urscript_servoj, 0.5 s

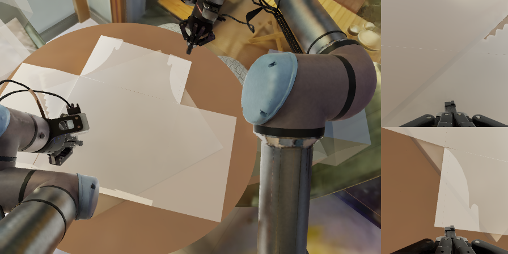R joints 75 -35 44 -79 -74 10, 769 -294 65, -25 35 -90, 48 86 19, 0. L joints 65 -68 120 -162 -104 94, 550 116 45, 18 -36 -91, 82 -46 35, 1. Camera 217 52 751, 36 -31 -88, -36 -91 18
servoj([1.3147, -0.6025, 0.7754, -1.3839, -1.2905, 0.1739]) # right
rq_move(255) # right
servoj([1.1293, -1.1885, 2.1031, -2.8249, -1.8134, 1.6401]) # left
rq_move(253) # left

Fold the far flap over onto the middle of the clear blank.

servoj([1.2984, -0.5403, 0.6686, -1.2816, -1.2586, 0.2520]) # right
rq_move(255) # left
